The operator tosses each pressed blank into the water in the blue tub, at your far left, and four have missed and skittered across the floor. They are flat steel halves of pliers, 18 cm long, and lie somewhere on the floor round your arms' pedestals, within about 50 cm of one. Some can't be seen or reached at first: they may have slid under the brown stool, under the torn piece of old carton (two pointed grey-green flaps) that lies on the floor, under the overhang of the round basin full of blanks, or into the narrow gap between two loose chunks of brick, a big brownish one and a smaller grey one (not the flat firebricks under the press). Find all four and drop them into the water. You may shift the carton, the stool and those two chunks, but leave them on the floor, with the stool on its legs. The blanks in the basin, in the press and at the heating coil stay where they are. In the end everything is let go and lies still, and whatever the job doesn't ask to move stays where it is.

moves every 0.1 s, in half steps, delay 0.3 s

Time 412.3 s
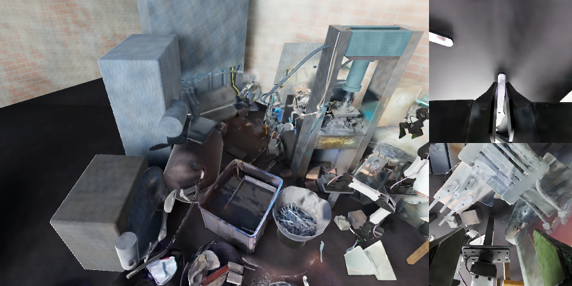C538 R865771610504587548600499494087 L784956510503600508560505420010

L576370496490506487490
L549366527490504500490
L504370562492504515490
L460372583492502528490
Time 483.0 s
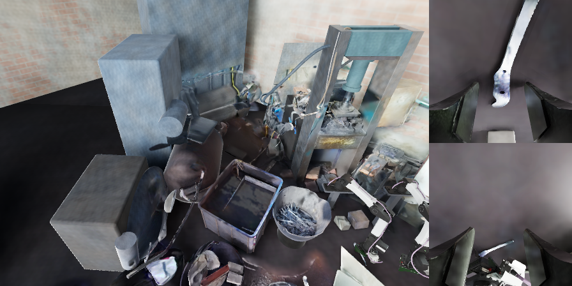C538 R825927438515598487440499420062 L786957483500600493402499482059

L499520504
L499520504
L499520504
L499520504
L499520504494500499500
L499520504
L499520504
L499520504
L499520504
L499520504
L497518505
L499516504
L499516504494500499460
L499516504494500499460
L495516505494498499460
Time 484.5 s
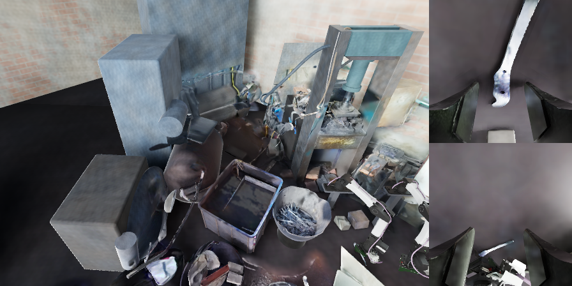C538 R825927438515598487440499420062 L786957483500600493402499482059

L498514498492498499479
L496514501494498499480
L497514505494498499480
L499514504494498499480
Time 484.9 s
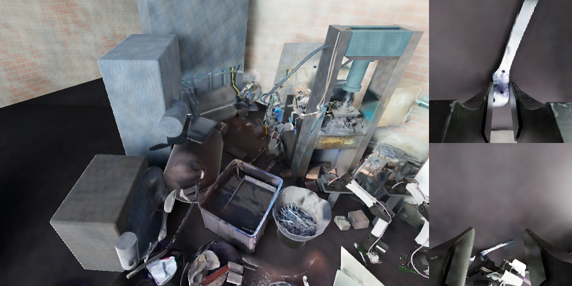C538 R825927438515598487440499420062 L786957483500600493402499483021

L500504502498498500490
L502496500502498502490
L502486498
L506476497
L505460495
L505442495
L513414492
L529388475495494497490
L540376484493486497490
L543380501494478499490
